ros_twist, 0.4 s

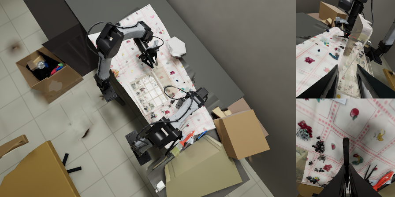R 358 -157 58, -7 -1 -100, 50 -87 -3, 8. L 333 150 146, 6 -96 -27, -87 -18 45, 37. Camera 119 -153 1016, 9 16 -98, 87 -50 0

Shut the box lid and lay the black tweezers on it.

right_twist: {linear: {x: 0.000, y: 0.000, z: 0.018}, angular: {x: -0.01, y: 0.00, z: 0.01}}
right_gripper: {position: 0.005}
left_twist: {linear: {x: -0.142, y: 0.021, z: -0.072}, angular: {x: 0.30, y: -0.65, z: 0.18}}
left_gripper: {position: 0.036}
